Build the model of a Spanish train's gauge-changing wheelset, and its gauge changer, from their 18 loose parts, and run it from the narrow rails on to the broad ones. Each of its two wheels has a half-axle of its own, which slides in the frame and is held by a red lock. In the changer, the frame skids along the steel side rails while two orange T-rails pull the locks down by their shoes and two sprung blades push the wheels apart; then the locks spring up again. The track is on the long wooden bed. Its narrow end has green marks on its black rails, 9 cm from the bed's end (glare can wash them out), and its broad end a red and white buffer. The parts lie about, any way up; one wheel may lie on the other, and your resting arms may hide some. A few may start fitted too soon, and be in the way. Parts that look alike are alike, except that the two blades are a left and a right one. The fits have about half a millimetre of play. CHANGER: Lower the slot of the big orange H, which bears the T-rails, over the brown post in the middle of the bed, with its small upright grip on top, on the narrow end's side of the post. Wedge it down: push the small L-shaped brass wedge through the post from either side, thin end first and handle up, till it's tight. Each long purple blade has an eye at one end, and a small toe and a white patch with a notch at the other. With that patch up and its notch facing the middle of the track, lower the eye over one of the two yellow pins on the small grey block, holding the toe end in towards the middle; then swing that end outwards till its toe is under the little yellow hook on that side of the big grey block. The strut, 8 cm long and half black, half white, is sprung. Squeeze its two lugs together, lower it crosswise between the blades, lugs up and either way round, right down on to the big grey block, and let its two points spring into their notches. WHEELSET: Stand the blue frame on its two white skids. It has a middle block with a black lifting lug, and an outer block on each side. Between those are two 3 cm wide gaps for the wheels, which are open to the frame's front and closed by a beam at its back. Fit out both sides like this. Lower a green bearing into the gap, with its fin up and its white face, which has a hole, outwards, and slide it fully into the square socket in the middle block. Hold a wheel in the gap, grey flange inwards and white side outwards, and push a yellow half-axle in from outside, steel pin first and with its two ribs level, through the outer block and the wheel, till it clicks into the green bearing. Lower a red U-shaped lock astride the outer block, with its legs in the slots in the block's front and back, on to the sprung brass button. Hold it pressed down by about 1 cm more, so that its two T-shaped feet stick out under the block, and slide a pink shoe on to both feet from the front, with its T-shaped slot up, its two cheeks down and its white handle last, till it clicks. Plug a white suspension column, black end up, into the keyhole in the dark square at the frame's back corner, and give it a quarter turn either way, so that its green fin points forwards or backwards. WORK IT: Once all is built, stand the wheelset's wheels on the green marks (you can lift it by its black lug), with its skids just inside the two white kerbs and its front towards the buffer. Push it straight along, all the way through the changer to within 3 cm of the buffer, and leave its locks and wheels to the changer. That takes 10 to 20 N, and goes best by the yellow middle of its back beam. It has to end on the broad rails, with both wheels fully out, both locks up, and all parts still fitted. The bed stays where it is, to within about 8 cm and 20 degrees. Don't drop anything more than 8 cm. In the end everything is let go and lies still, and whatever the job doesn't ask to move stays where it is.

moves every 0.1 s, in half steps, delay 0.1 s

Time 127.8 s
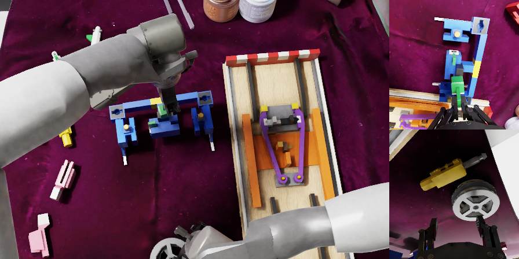C571 R497756275479597514447501415063e586672278 L489732339501600500469500595006e439631287

L546508501500516500496e529524508
L526504502500510500496e510522507
L514516499500504498496
L506524500500504500496
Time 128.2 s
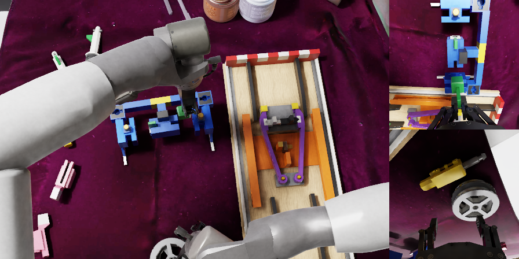C571 R497756275479597514447500415063e586672278 L497734339500600500478500598006e445634288

L504524500500506500496
L502520500
L500516502500504500496
L500516502e494522504
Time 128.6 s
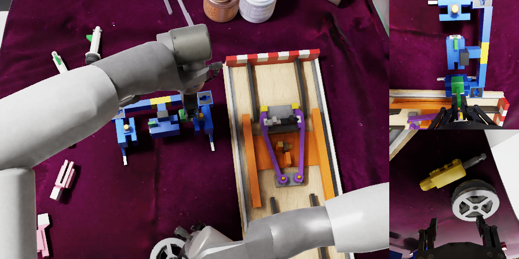C571 R497756275479597514447500415063e586672278 L497738339501600500481500598006e445637289

L500516502e494522504
L504514498500502500496
L502510500
L502506502
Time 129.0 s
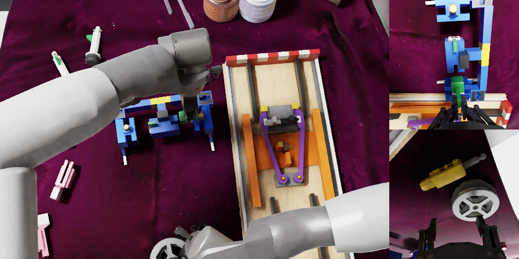C571 R497756275479597514447500415063e586672278 L497741339500600500483500598006e445640290

hold
hold
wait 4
L500506500
L500512500
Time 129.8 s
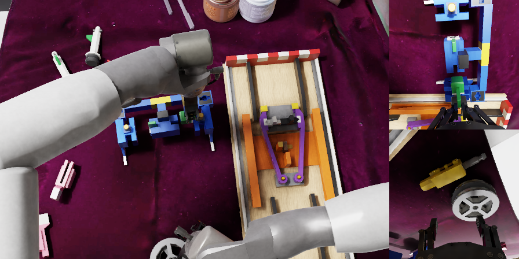C571 R497756275479597514447500415063e586672278 L498742339500600500483500599006e445640290

L500512498
L500512500
L500514500
L500514500
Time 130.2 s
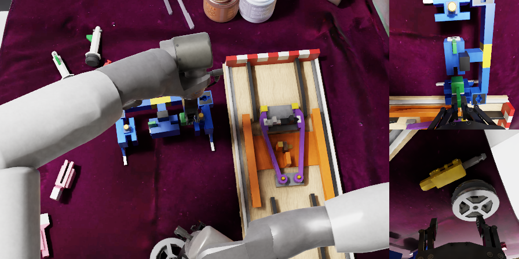C571 R497756275479597514447500415063e586672278 L498744339500600500483500599006e445642290

L500512498e492518502
L500512500e492518502
L504512496
L502512498
